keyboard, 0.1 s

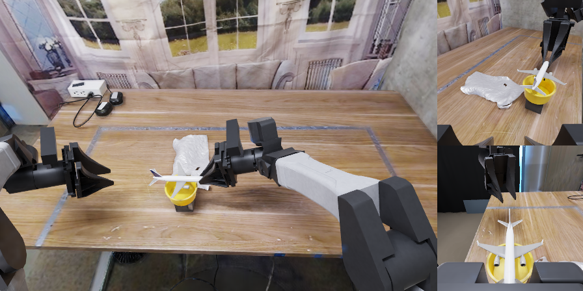R -46 543 395, -97 25 1, 2 3 100, 12. L -294 530 394, 86 28 43, 45 0 -89, 40. Camera 669, -1 72 69, 100 1 0

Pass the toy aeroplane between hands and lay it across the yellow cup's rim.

R> f3 x12 L> x1
